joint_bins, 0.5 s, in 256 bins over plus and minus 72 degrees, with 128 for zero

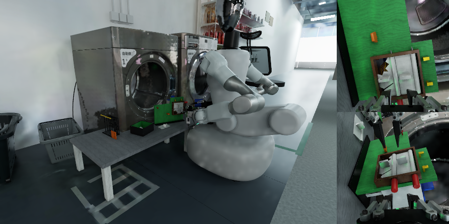R joints -102 49 3 126 -65 -6 12, 304 -32 373, 81 57 -15, 24 -9 97, 29. L joints -61 76 155 -123 -79 7 21, 294 93 367, 90 -43 -11, 3 -18 98, 29. Camera -569 1156 758, 67 -68 -29, -71 -70 1

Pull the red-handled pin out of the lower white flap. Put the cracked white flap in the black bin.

128 128 129 129 134 128 123 71 128 124 131 128 220 88 118 78
